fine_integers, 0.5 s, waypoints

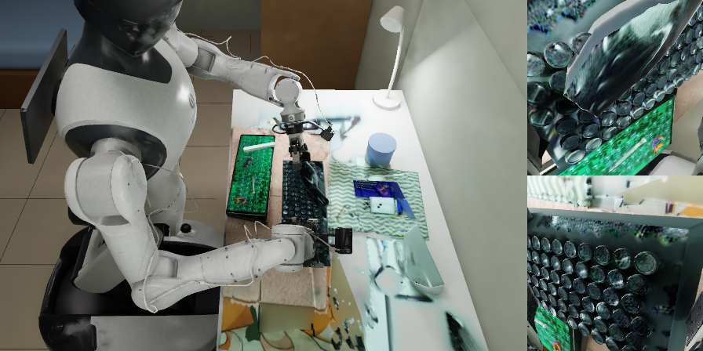R 447 -122 80, 40 50 -77, -1 -83 -55, 120. L 418 153 87, 17 -64 -75, -20 -76 61, 120. Camera 290 -731 1116, 1 64 -77, 100 0 1
44659,-12228,7957,-25113,1717,-5219,12020,41826,15337,8686,24284,-1730,3041,12020

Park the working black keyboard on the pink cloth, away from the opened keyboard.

44772,-25811,8204,-24969,1462,-5205,12020,40964,-769,9845,23831,-1904,3093,12020
